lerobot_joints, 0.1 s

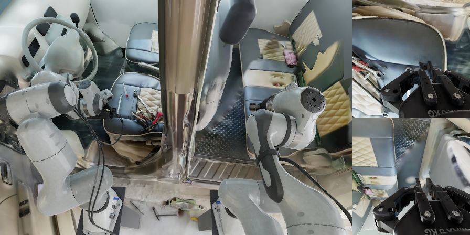R joints -4 -64 -7 -162 -1 125 -7, 343 -373 479, 47 2 -88, -1 100 2, 18. L joints 27 31 -15 -132 5 162 10, 514 393 62, 4 -10 -99, 0 99 -10, 13. Camera -132 -24 1215, 49 0 -87, 3 -100 2
{"right_j1.pos": -4.3, "right_j2.pos": -63.9, "right_j3.pos": -7.1, "right_j4.pos": -161.6, "right_j5.pos": -1.4, "right_j6.pos": 125.1, "right_j7.pos": -7.3, "right_grip.pos": 21, "left_j1.pos": 27.0, "left_j2.pos": 30.9, "left_j3.pos": -15.3, "left_j4.pos": -132.2, "left_j5.pos": 5.2, "left_j6.pos": 162.5, "left_j7.pos": 9.8, "left_grip.pos": 14}

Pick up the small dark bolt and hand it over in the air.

{"right_j1.pos": -4.3, "right_j2.pos": -63.9, "right_j3.pos": -7.1, "right_j4.pos": -161.6, "right_j5.pos": -1.4, "right_j6.pos": 125.1, "right_j7.pos": -7.3, "right_grip.pos": 20, "left_j1.pos": 29.2, "left_j2.pos": 24.8, "left_j3.pos": -17.8, "left_j4.pos": -135.2, "left_j5.pos": 3.1, "left_j6.pos": 159.3, "left_j7.pos": 11.1, "left_grip.pos": 0}
